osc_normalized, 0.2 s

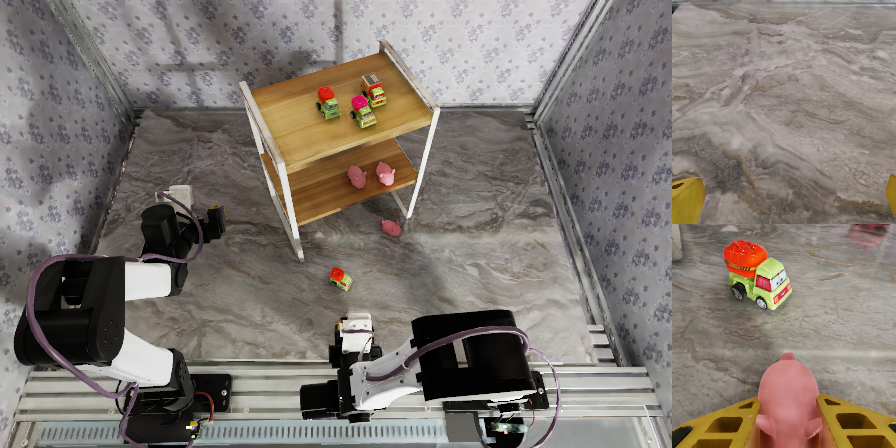R 129 -36 16, 89 2 -46, 3 -100 1, 21. L 380 321 69, 89 3 -45, 4 -100 2, 93. Camera -112 -4 852, 50 0 -86, -1 -100 -1

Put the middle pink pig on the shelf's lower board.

[-0.002, -0.003, 0.015, 0.000, 0.000, 0.000, 0.66, 0.000, 0.000, 0.000, 0.000, 0.000, 0.000, -1.00]
